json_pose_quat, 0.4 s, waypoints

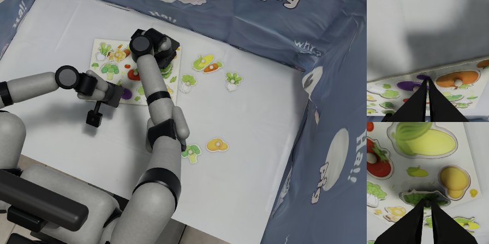R 532 17 33, -4 -4 -100, 97 -22 -3, 12. L 373 132 18, 27 -1 -96, 1 100 0, 3. Camera 22 -247 1278, 27 10 -96, 37 -93 1
{"right": {"position": [0.532, 0.017, 0.033], "rotation": [0.005, 0.781, 0.624, -0.028], "gripper": 0.012}, "left": {"position": [0.373, 0.132, 0.018], "rotation": [0.135, 0.006, 0.991, -0.003], "gripper": 0.003}}

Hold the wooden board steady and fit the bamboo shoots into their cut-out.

{"right": {"position": [0.529, 0.018, 0.029], "rotation": [0.006, 0.780, 0.625, -0.027], "gripper": 0.000}, "left": {"position": [0.369, 0.133, 0.014], "rotation": [0.128, 0.007, 0.992, -0.002], "gripper": 0.004}}
